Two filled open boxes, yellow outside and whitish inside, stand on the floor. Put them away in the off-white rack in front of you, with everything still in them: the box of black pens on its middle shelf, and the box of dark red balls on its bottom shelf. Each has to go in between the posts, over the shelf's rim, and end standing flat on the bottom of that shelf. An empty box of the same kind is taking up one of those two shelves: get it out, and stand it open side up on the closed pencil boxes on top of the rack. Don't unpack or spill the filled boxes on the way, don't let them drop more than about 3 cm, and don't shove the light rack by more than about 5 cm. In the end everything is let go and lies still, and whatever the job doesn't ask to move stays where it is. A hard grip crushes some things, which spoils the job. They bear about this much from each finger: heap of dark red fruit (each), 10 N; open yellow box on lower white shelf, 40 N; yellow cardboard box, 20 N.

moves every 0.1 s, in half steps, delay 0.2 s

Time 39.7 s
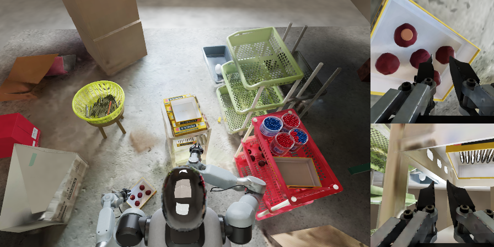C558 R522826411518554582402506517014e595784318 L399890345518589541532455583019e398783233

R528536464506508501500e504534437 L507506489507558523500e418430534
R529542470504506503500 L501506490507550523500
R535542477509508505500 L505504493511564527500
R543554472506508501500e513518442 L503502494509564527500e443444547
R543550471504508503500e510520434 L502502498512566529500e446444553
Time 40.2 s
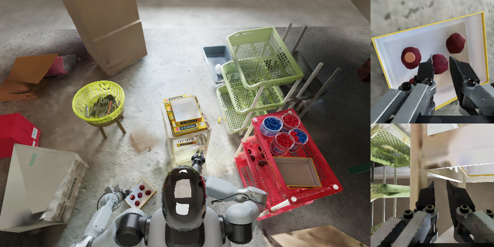C558 R529834402522546586403500525014e598790305 L399890345519590540585464539019e379768240

R555550469505510505500 L504502498514576533500
R549538476504508501500 L503504494509562525500
R554528477500508502540 L501502496509562527500
R560522476500510504540e519502445 L500502498514574533500
R554516481500508502540e513506442 L504500498511560525500
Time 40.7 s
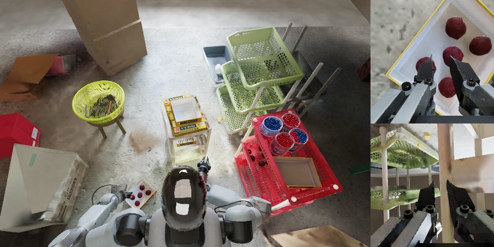C558 R540844395526544586405496531023e602792293 L399890345519591538597489479019e369757251

R554510479498510502540 L503502496509558523500
R564496482498510502537 L502502498512568529500
R563494484498508502525 L500500500511562527500
R563494484496508502511e527482460 L502502498511562527500
R566492484497510504500e525484457 L502502498514568529500
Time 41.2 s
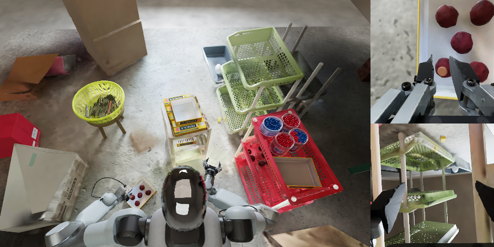C558 R555846390532545583408495538088e608789284 L399890345518591537568516428019e366752258

R566492484497510504500 L502502498511562527500
R535494492 L500500496514574533500
R508496499 L502500498517590538500
Re490510485 L504500498517596540500
Re488512481 L504500500517596542500
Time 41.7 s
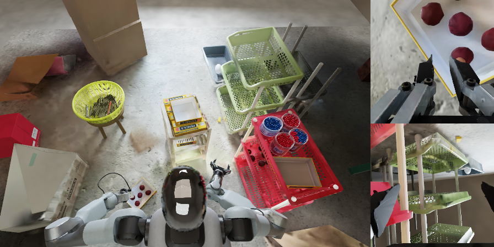C558 R566845388536548580410494543090e613786277 L399890344517591538498539408019e364749263

L500500498517596542500
L506500499517596540500
L502500500519596540500
L504500500519596540500
Re487512479 L502500498517596542500
